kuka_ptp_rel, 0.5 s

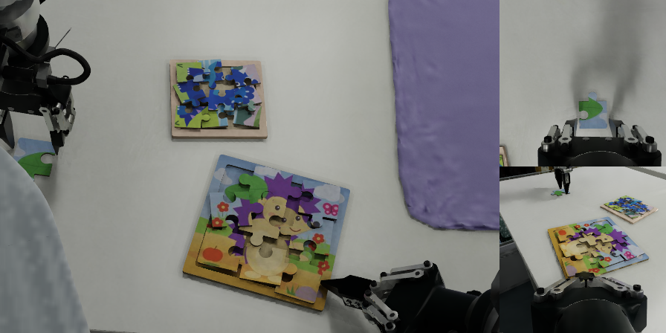R joints -35 34 -41 121 48 -22 12, 376 -1 13, 49 65 -57, 80 -60 0, 0. L joints -54 -73 146 -74 33 -38 -11, 544 300 13, 2 -2 -100, 19 98 -2, 47. Camera 6 195 851, 52 -13 -85, -7 -99 11

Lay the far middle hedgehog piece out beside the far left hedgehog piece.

L: PTP_REL {A1 -3.67, A2 -4.70, A3 -2.16, A4 -5.06, A5 -5.74, A6 -0.37, A7 4.98}
L: GRIP(46.3)
